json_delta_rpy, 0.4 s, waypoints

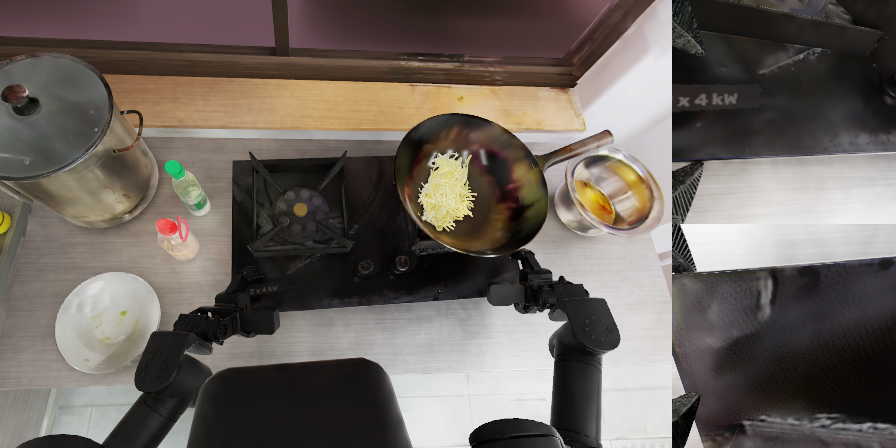R 350 -559 85, 38 -11 -92, 92 6 38, 95. L 310 82 102, 40 -40 -83, -91 -7 -41, 93. Camera 142 -9 1076, 33 -8 -94, -3 -100 8

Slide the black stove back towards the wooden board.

{"right": {"position": {"x": 12.5, "y": 14.2, "z": 6.1}, "rotation": {"roll": 1.5, "pitch": -1.6, "yaw": 1.1}, "grip": 0.95}, "left": {"position": {"x": 4.0, "y": 2.7, "z": 0.0}, "rotation": {"roll": 0.0, "pitch": 0.0, "yaw": 0.1}, "grip": 0.96}}
